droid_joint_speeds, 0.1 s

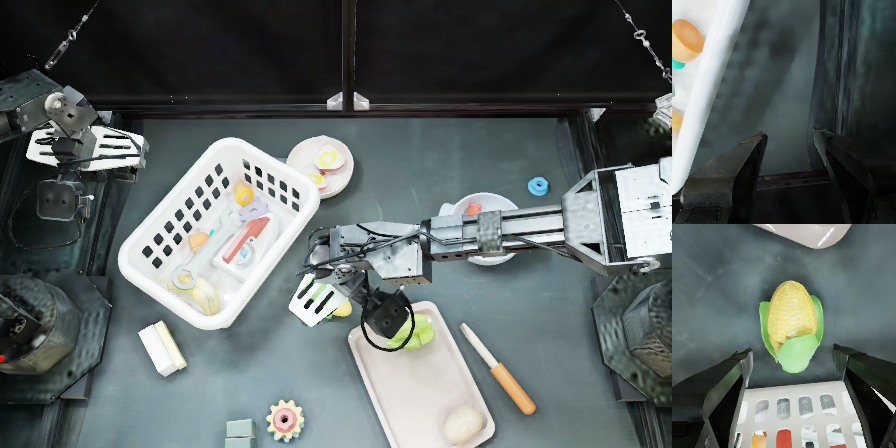R joints -6 30 -5 -7 56 -142, 65 39 45, 12 14 -98, -78 63 -1, 61. L joints 57 -22 41 3 68 149, 206 347 137, 6 1 -100, 6 100 1, 35. Camera -222 7 851, 44 1 -90, 1 -100 -1

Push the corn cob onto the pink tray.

[0.00, 0.07, 0.01, -0.01, -0.07, 0.00, 0.00, 0.00, 0.00, 0.00, 0.00, 0.00, 0.00, 0.41]
